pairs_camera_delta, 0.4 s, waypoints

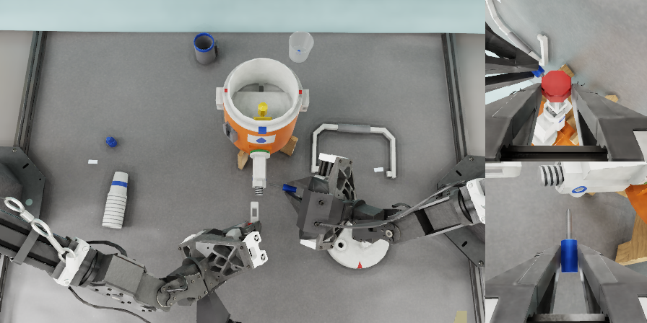R 85 49 753, -66 -21 72, 20 -98 -10, 11. L 14 112 718, 62 -32 71, -71 15 69, 21. Camera 810, 0 -28 -96

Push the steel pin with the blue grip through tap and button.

R: position x=+3 y=-12 z=-15 rotation rx=+9.1 ry=+0.1 rz=-10.3 grip=-11 | L: position x=+6 y=-4 z=+4 rotation rx=-0.4 ry=-0.7 rz=+0.3 grip=-21
